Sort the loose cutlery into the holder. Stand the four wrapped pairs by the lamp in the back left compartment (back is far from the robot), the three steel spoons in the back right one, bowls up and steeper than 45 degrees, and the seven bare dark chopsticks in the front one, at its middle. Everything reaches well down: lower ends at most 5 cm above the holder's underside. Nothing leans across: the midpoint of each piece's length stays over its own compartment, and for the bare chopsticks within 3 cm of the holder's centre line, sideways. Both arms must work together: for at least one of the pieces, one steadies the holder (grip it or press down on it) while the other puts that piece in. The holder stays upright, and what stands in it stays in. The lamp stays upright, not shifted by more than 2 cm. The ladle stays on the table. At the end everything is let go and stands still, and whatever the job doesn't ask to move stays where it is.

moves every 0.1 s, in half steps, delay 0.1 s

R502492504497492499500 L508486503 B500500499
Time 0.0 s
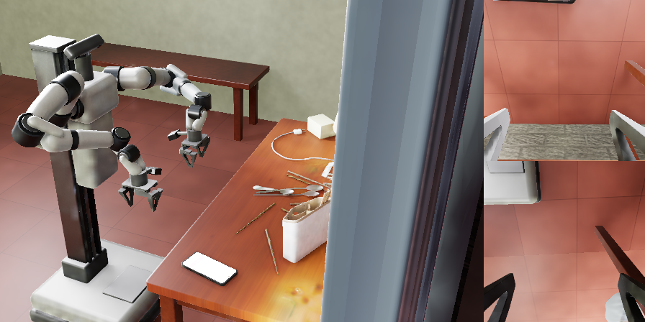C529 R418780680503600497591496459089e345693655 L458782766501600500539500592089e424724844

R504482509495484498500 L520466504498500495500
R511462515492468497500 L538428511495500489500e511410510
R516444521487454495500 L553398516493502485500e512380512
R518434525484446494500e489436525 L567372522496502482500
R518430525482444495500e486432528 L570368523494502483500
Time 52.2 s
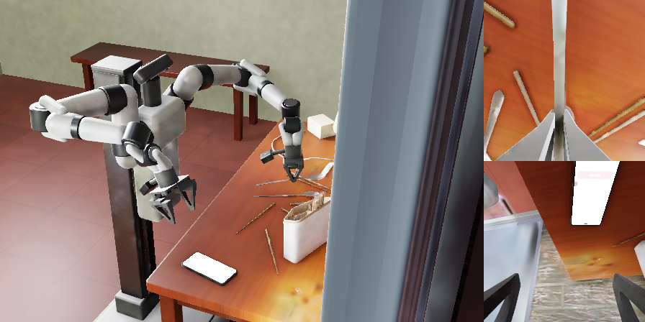C529 R463731595535590476557500582080e369671629 L548763697510599496504503600007e502697776

L506390372480526456493
L503388376479526454493
L496388375479526453493
L487390374479528453493
L483388374479528453493
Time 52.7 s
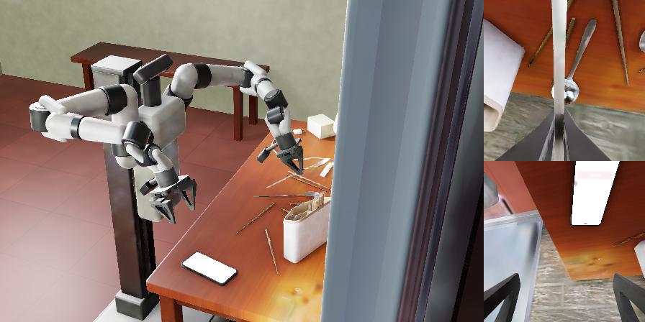C529 R463731595535590476557500582080e369671629 L550738668545586476529511595007e507696767

L477388376478528451493
L471388377477530449493
L469402378478530451493e523522430
L469414378479528454493e520528423
L475446377484524465493
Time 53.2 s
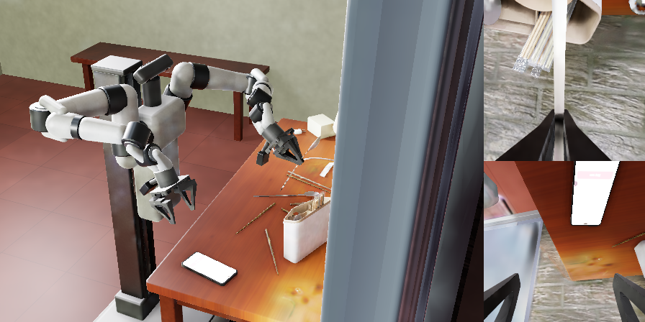C529 R463731595535590476557500582080e369671629 L546712638569552450555507583007e513698752

L490466381487520471493
L497490387492516477493
L498498393492514482493
L494536433493510490493
L487568471497506497493
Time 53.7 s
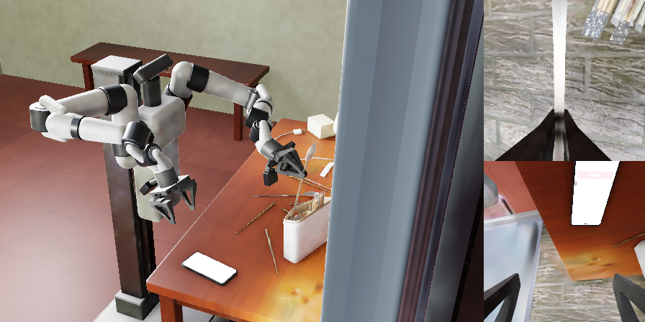C529 R463731595535590476557500582080e369671629 L546709611571531437567499574007e515705733

L489590494
L495592504
L498588505e493560510
L499588507e491560509
L501574506
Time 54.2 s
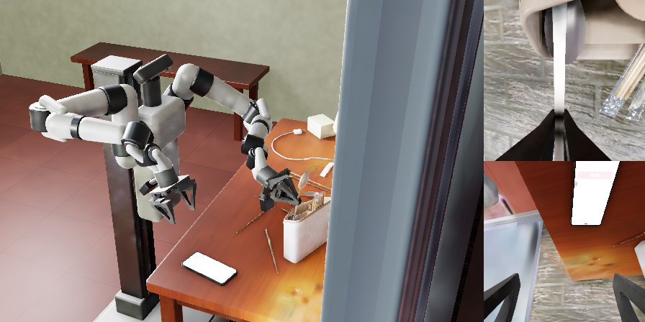C529 R463731595535590476557500582080e369671630 L544731609570529435569498573007e513716732

L497554503
L500520500
L500514500
L501512502
L502514504
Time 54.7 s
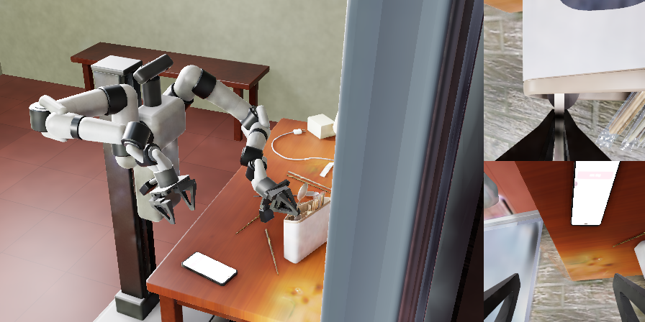C529 R463731595535590476557500582080e369671630 L543738610570528434569499573007e512721733

L502512504
L501512502
L500510500
L501510502
L501510502
L501510502
L501510502501500502514
L501510502501500502510
L501510502501500502507
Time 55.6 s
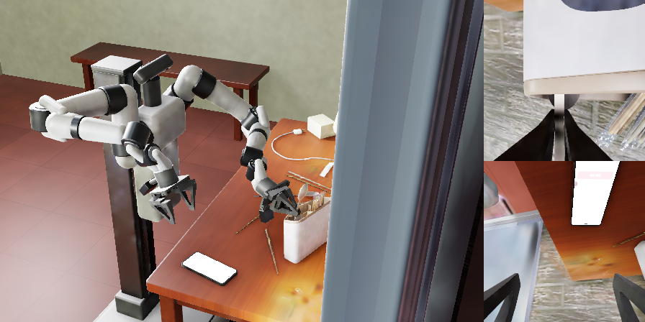C529 R463731595535590476557500582080e369671630 L543738610570528434569500573012e512721733

L501510502
L501510502
L501510502
L489502514501504502500
L478496523501508502500
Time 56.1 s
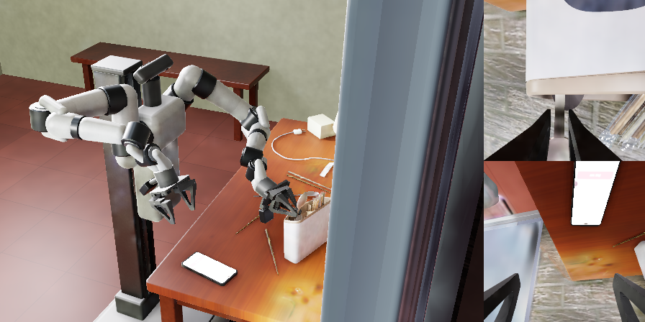C529 R463731595535590476557500582080e369671630 L543738610570527434569501573015e512721735

L454486554504518505500
L437472579506524508500
L467496603513504523500
L507514611518482536500
L524522612523470540500
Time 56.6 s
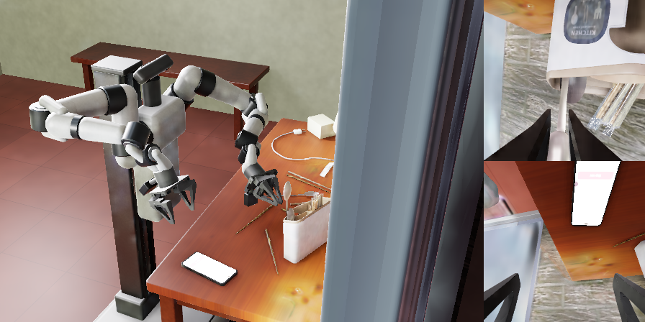C529 R462731595535590476557500582080e368671630 L531739626556543429575509565015e512715751

L525524609523468540500
L518524604522470538500
L521520605524470538500
L521520605524472539500
L521518605522472538500
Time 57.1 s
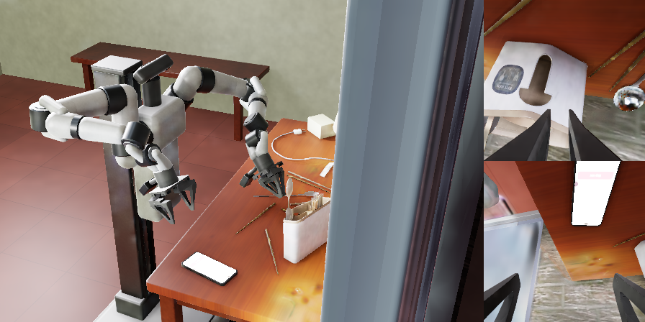C529 R462731595535590476557500582080e368671630 L534750653546578457549519585015e508707765

L524522606524470538500
L523526608524470538500
L523522604524472538505
L521520605524472539505
L521522600522472538500
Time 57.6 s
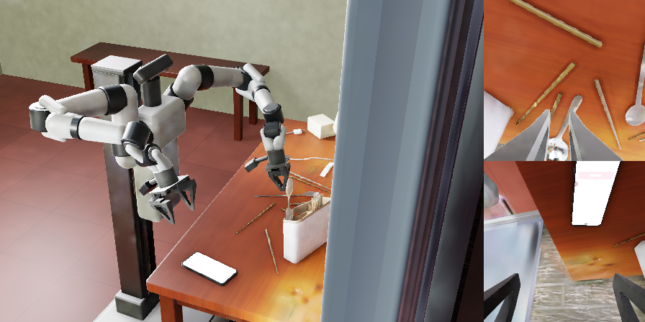C529 R462731595535590476557500582080e368671630 L537761680517597484519513597018e504699773

L521524596521472537500
L524542573517480527500
L527558549512488517500
L515554524506496508500
L509538500
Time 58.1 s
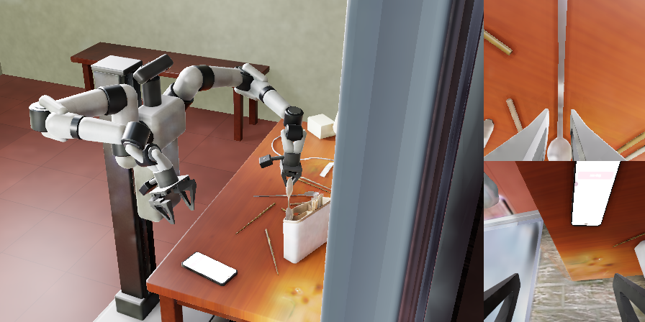C529 R462731595535590476557500582080e368671630 L543774701492600500497500600019e503700775

L504512489
L504496489
L505488491
L505488491
L506488493
L506490493
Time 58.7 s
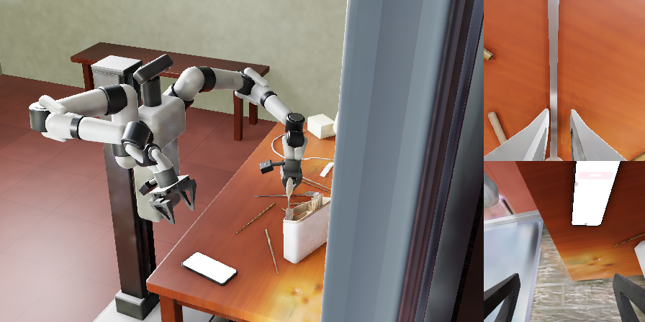C529 R462731595535590476557500582080e368671630 L543778701491600501498499600019e504703774

L504494494
L500496496
hold
hold
L506500499
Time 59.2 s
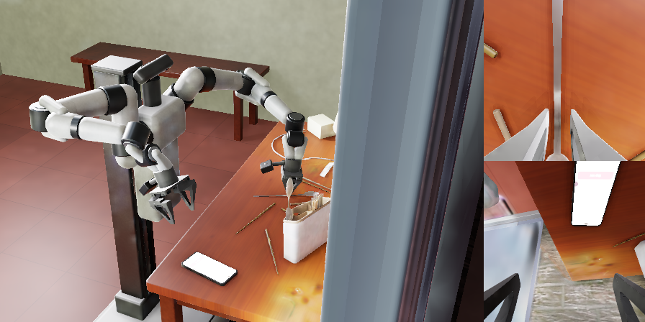C529 R462731595535590476557500582080e368671630 L543777701492600501498499600019e504703774

L510500498
L510502498
L510504498
L510504498
L508504499
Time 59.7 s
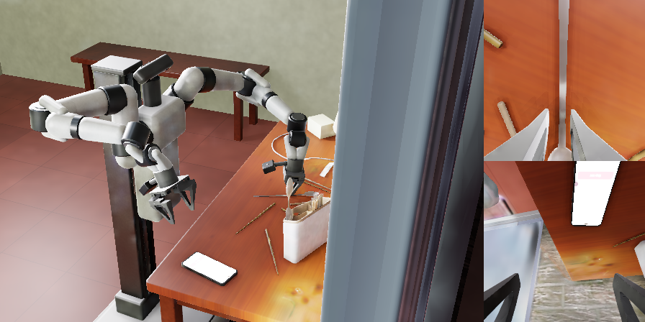C529 R462731595535590476557500582080e368671630 L546777699492600499499500600019e505704773

L505508502e504492489
L503510503e503490492
L501510502
L499506498
L500508500
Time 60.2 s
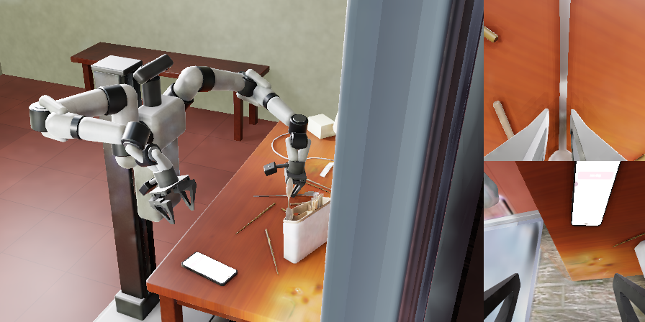C529 R462731595535590476557500582080e368671630 L547779699492600500498500600019e506704771

L500512500
L498514501
L498510501
L496512502
L496516502
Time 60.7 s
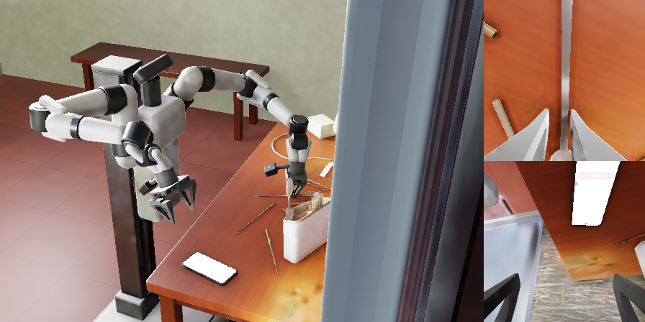C529 R462731595535590476557500582080e368671630 L547780699493600500499500600019e506704771

L496518502
L495516502
L500500500500500500500
hold
hold
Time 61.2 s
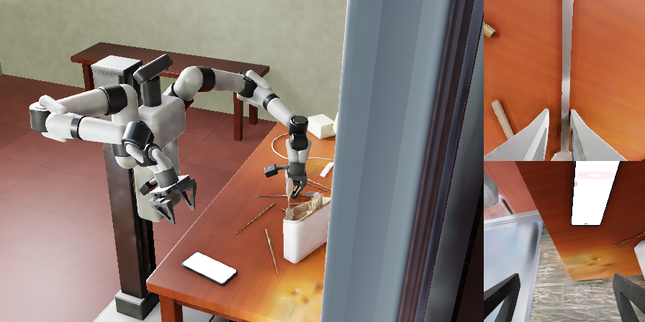C529 R463731595535590476557500582080e369671629 L548780699494600499499500600019e506704771

hold
L498502501500500500480
L500502500500500500480
L501502502500500500493
L498502501500500500494
L500500500500500500494
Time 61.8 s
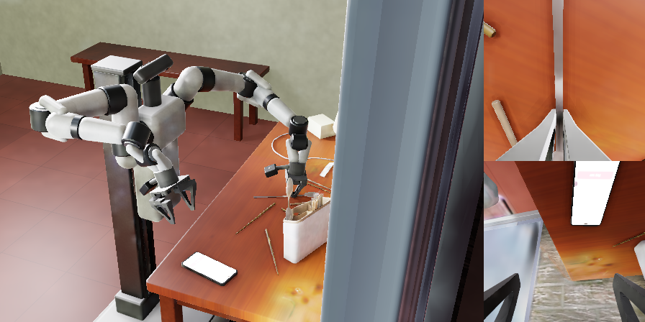C529 R463731595535590476557500582080e369671629 L548780699494600499499501600007e506704771

L501500502500500500494
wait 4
L497484499
L495466498
L496430471496506491494
L506400451492512477494
L513390417484520465494
L521392401479524459494
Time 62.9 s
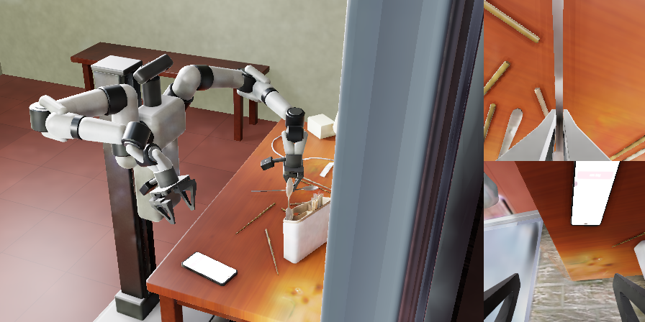C529 R463731595535590476557500582080e369671629 L546767691502600494507505600007e506700771

L517392391476526456494
L505392384474528457494
L501390385473528455494
L498388389473528455494
L489390393473530455494
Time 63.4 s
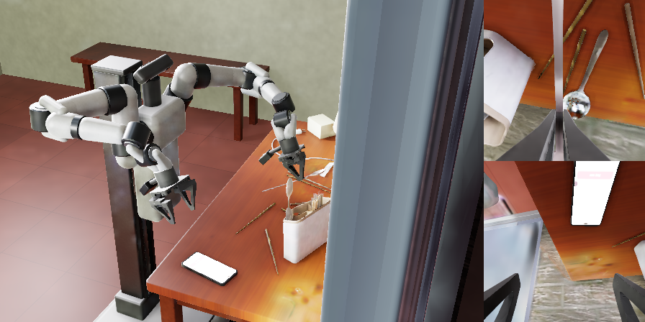C529 R463731595535590476557500582080e369671629 L550742665535589470535517592007e508696766

L484390397472530453494e518516468
L478398402473530455494e518522468
L472406405474530457494
L475426406477530458494
L475430401477530460494
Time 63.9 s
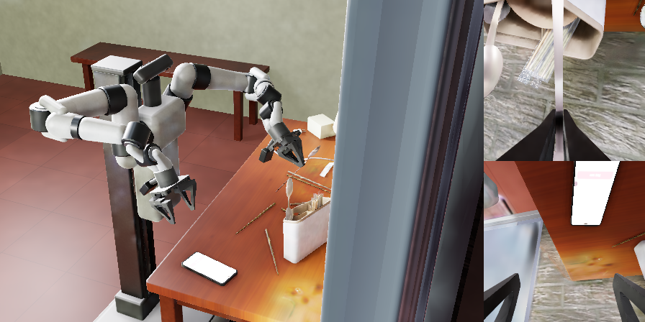C529 R463731595535590476557500582080e369671629 L547715640556558441564515575006e512699757

L483452394481524467494
L496468388482520471494
L498498393486516480494
L499510402489514485494
L497546440492508493494
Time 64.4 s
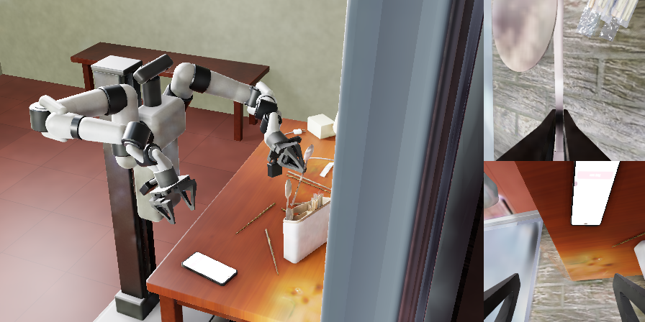C529 R463731595535590476557500582080e369671629 L547708615556532424580503560006e515706741

L492572477495504498494e497558488
L488592499e494562507
L500500500500500500494
L500500500500500500494
L503504503
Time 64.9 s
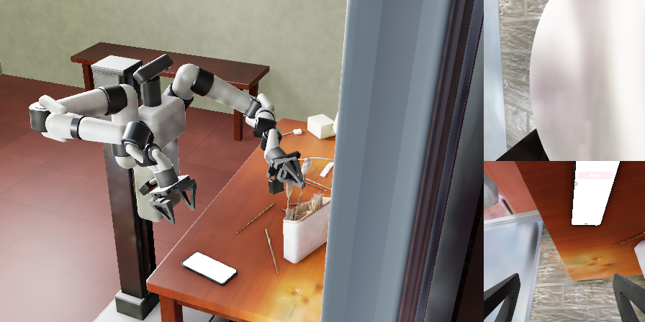C529 R462731595535590476557500582080e368671630 L545714609554526420582502557006e515713736

L505504502
hold
hold
L501500502499492498494
L500498500499486498494
L496498500499474494494
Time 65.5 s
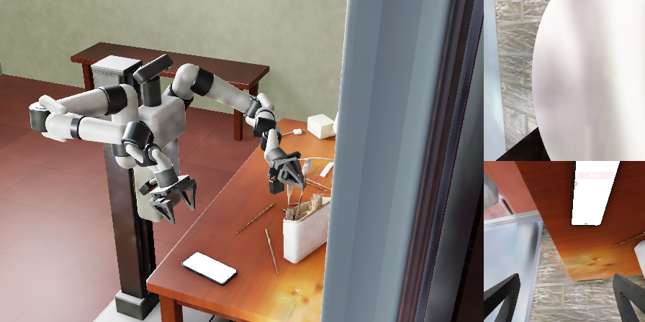C529 R462731595535590476557500582080e369671630 L546714609557526422580500559006e515713735

L488498497499464492494
L477494493499456492494
L476492491498450490494
L476488491497454488494
L481488491498458490494
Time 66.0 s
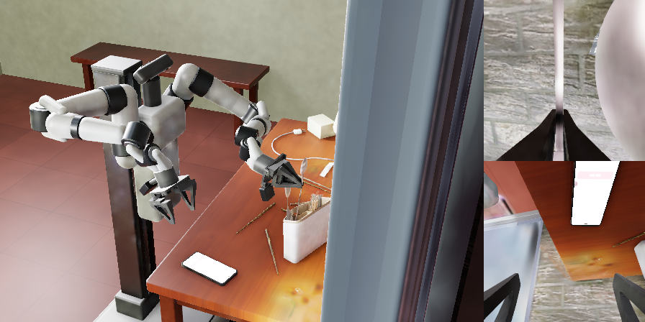C529 R463731595535590476557500582080e369671630 L544714610584519449553494585006e513715726

L489488494498470495494
L488488492498482496494
L495490498497492497494
L498496501
L501496502
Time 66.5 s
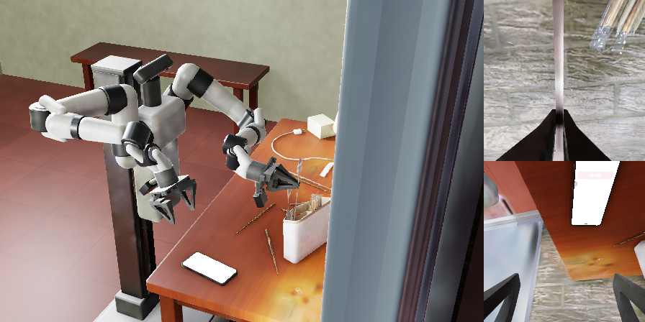C529 R462731595535590476557500582080e369671630 L542713608593515466536492593006e510716716

L500496500
L498494501
L498496501
hold
L501502502
L501508502
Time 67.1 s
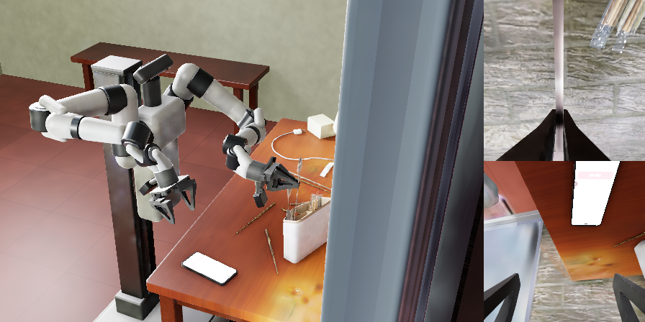C529 R462731595535590476557500582080e369671630 L542713608593515466535493593006e510716716

L498510501
L498512501
L501514502
L498514501
L498516501e501490502
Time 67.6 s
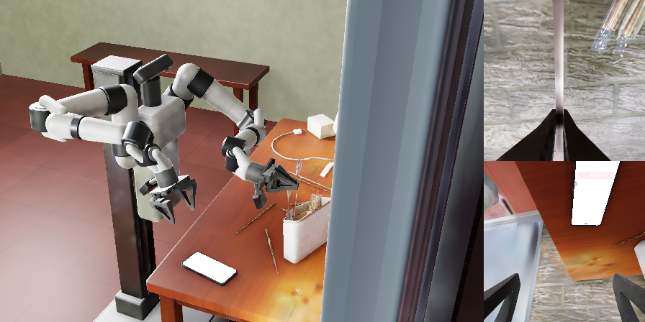C529 R462731595535590476557500582080e369671630 L542714608593514466536493593006e510717716

L501512502e502486504
L505510502
L505510502
L503512503
L503514503
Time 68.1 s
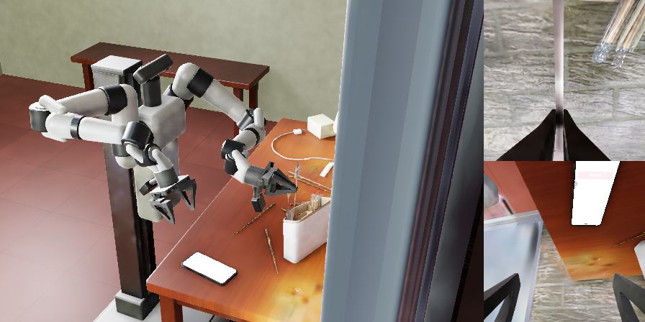C529 R462731595535590476557500582080e369671630 L541717608593515465536494593006e510716716

L503514503
L505514502
L505518502e501490502
L503518503e502488504
L503514503
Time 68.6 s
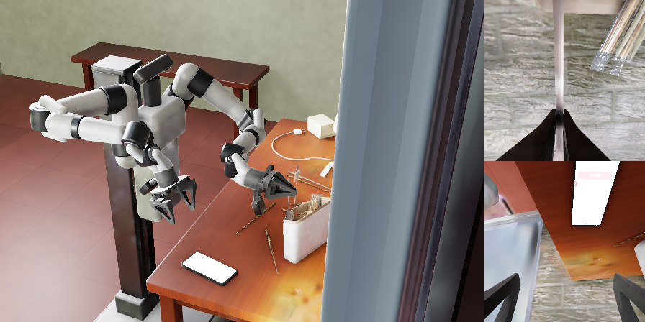C529 R462731595535590476557500582080e369671630 L541720609593515466535494593006e510717717

L503508501
L503512501
L503512501
L505512502
L504512500
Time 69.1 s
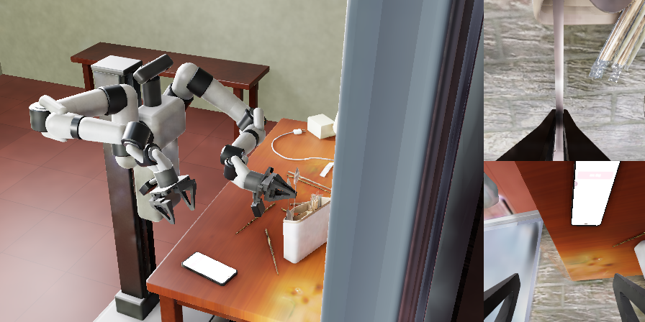C529 R462731595535590476557500582080e369671630 L541721609593514466535494593006e510716717

L503516501e501488502
L503518501e501488502
L503514501
L502510499
L502510499
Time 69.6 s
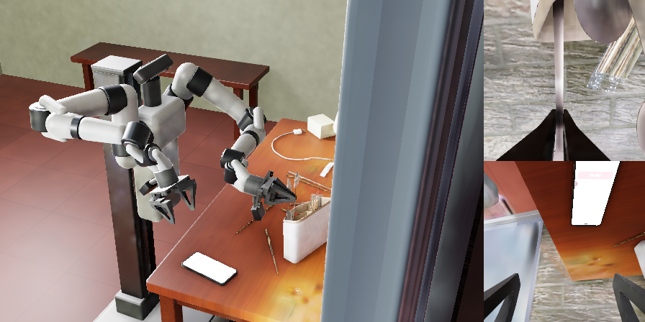C529 R462731595535590476557500582080e369671630 L541725610593515466535494593006e510716718

L502514499
L502514499
L502514499e500490500
L502516499e500488500
L503510501
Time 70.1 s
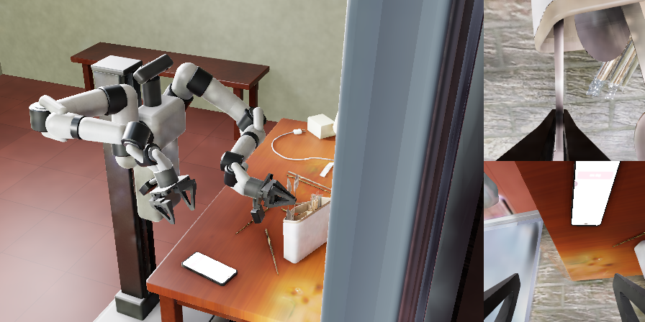C529 R462731595535590476557500582080e369671630 L540728610593515466535494593006e510716718

L504506500
L502510499
L502514499
L502514499
L502514499
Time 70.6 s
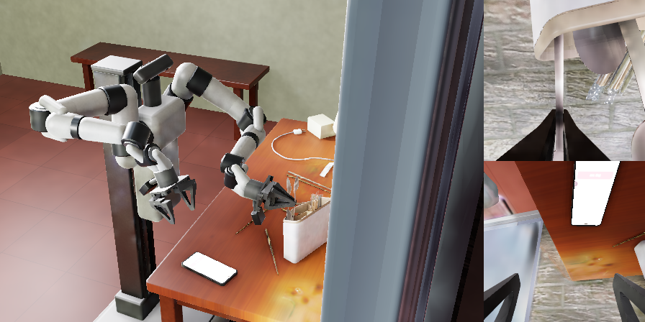C529 R462731595535590476557500582080e368671630 L541729610593514466535494593006e510715718

L500518500e499490498
L500518500e499488498
L502512499
L502506499
L502510499
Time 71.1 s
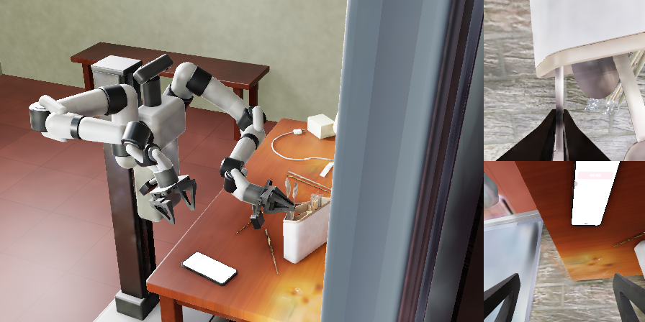C529 R462731595535590476557500582080e368671630 L540733610593515466535493593006e510715718

L502512499
L502512499
L502512499
L502514499e498490496
L500516500e498490496
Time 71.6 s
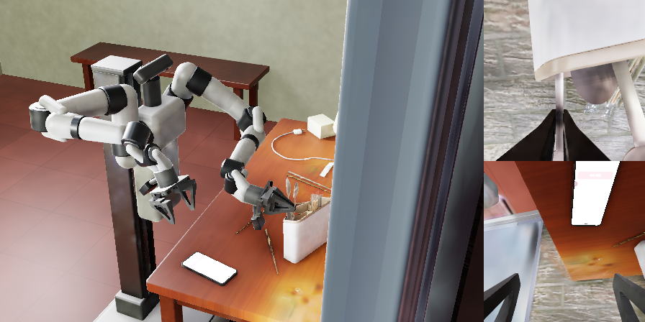C529 R462731595535590476557500582080e368671630 L541734611593514466535494594006e510715718

L499512498
L501506497
L504508498
L502512499
L501512497
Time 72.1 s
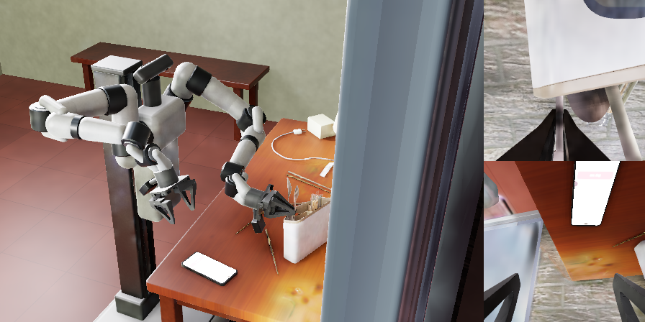C529 R462731595535590476557500582080e368671630 L541737611593515467535493594006e510714718

L499508498
L499506498e498490496
L499504498e500490496
hold
hold
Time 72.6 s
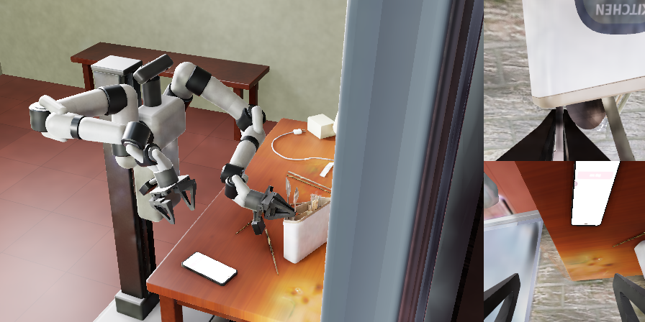C529 R462731595535590476557500582080e368671630 L541739611593515467535493594006e510714718

hold
L499502498503500501514
L500502500503500501509
L500500500500500500506
hold
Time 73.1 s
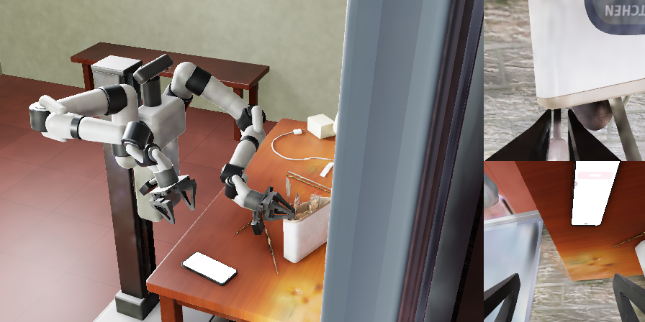C529 R462731595535590476557500582080e368671630 L541739611593515466535493593015e510714717

hold
hold
L485494507500502500500
L470488511500506500500
L429478528500514500500
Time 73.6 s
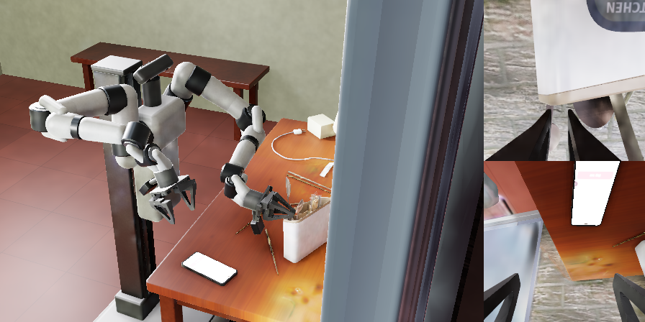C529 R462731595535590476557500582080e368671630 L539738611592515464537494593015e510713719

L408472548503516501500
L440494591508514512500
L492514627512510521500
L536536651518502525507
L542540650521502526507
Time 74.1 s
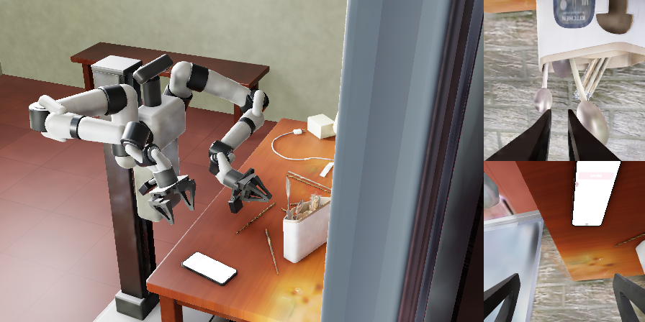C529 R462731595535590476557500582080e368671630 L525737629584527453550495586016e512705738

L536536646519504527507
L536536646519502527500
L537536648519502527506
L534534647519504527505
L534534647519502527506
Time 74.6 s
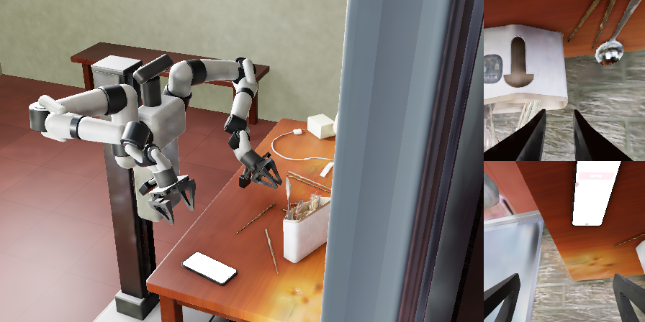C529 R462731595535590476557500582080e368671630 L533747665571554455557494582025e500690772

L532532646517502527505
L531530644516502526506
L536530646518502525500
L535528644516502526506
L532528642516502526505
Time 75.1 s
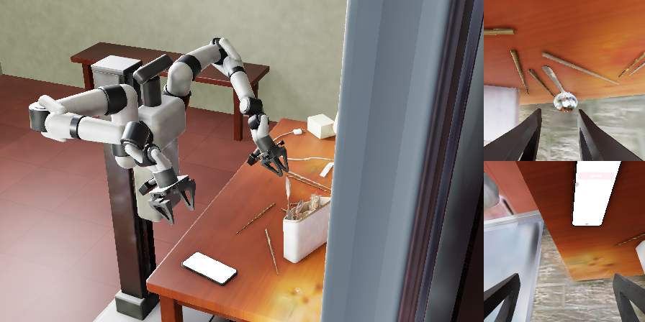C529 R462731595535590476557500582080e368671630 L540757701552577462562496578033e481678788

L529532636516504526506
L529534630516506526500
L526552596514504520500
L519576562509502516500
L507572519504502509500
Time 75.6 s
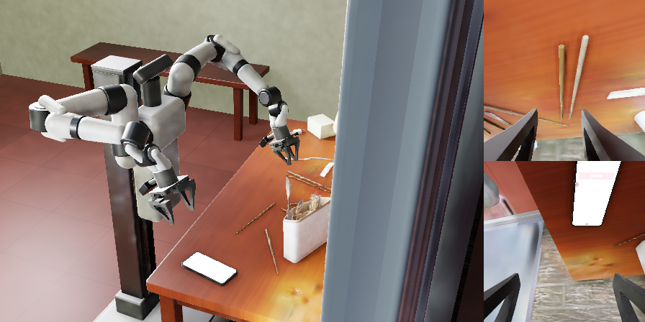C529 R462731595535590476557500582080e368671630 L549766733535590473564498577039e477676790

L502556490
L500528487
L503510497
hold
hold
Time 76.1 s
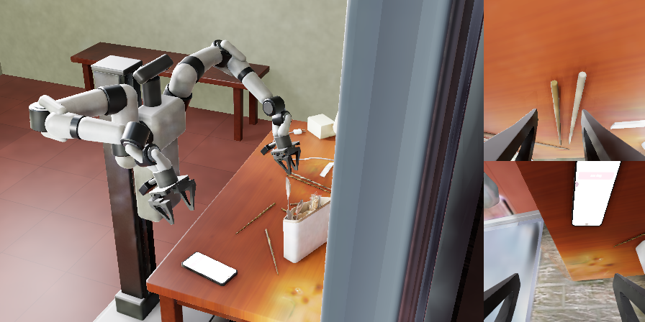C529 R462731595535590476557500582080e368671630 L549775733531591472565501576039e482680788

hold
hold
hold
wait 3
L496502502
L495504504
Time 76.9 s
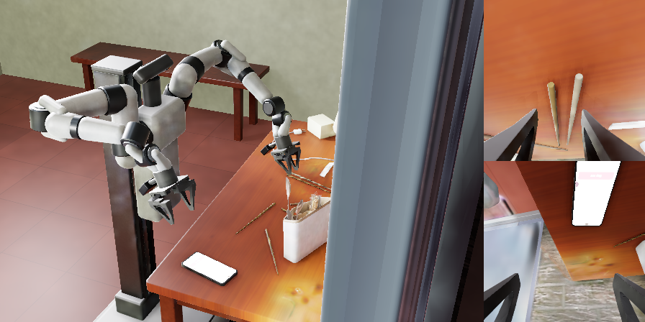C529 R462731595535590476557500582080e368671630 L550775733532591473565500576039e482680788

L495508509
L491510509499498503500
L491508509
L492506510
L492506510
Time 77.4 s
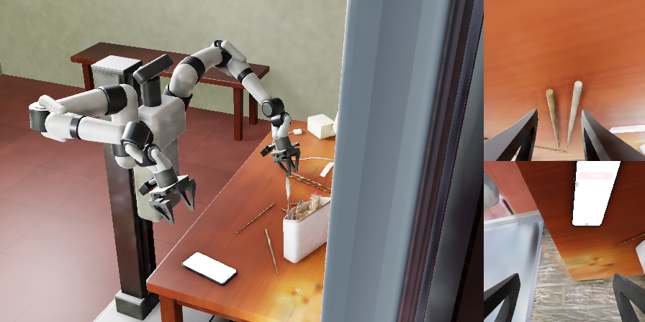C529 R462731595535590476557500582080e368671630 L549777734532591473565500576039e482681789

L494508507
L495510504
L495512502
L494510501
L496510502
